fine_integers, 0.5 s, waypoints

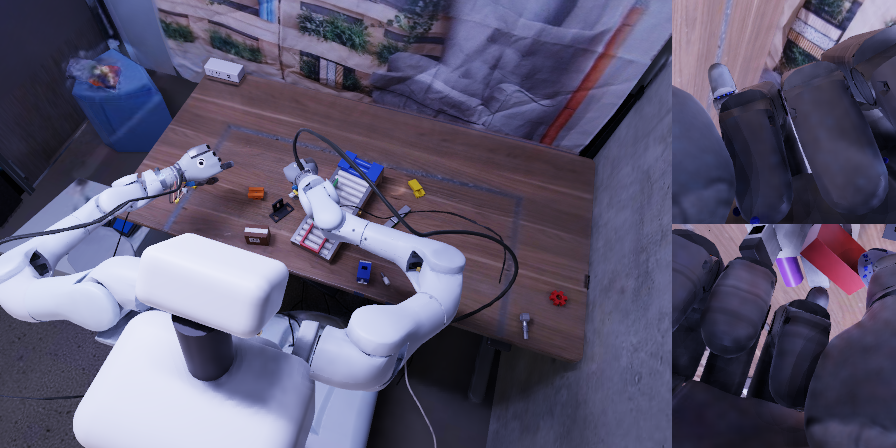R 522 136 124, 17 0 -99, -90 -41 -16, 27, tips -50 -146 239, -46 -179 239, -19 -135 144, 4 -133 146, 21 -137 140. L 498 371 138, 64 28 -72, 74 -48 47, 50, tips -86 136 217, -86 199 218, -35 142 113, -14 142 110, 7 145 107. Camera -170 -242 1221, 48 18 -86, 34 -94 0
52239,13573,12368,-25499,16531,-2167,2658,-4964,-14572,23872,-4567,-17949,23857,-1891,-13549,14350,429,-13261,14629,2106,-13688,13971,49778,37135,13842,23476,15316,11242,5032,-8613,13599,21749,-8645,19912,21766,-3512,14181,11346,-1387,14168,10959,714,14505,10708

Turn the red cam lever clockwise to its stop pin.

52161,13336,11234,-25566,16528,-2142,2874,-4963,-14573,23872,-4562,-17933,23851,-1885,-13538,14367,428,-13261,14628,2106,-13688,13971,49772,37137,13809,23508,15326,11227,4957,-8624,13587,21749,-8655,19936,21765,-3508,14172,11359,-1386,14167,10961,714,14505,10708
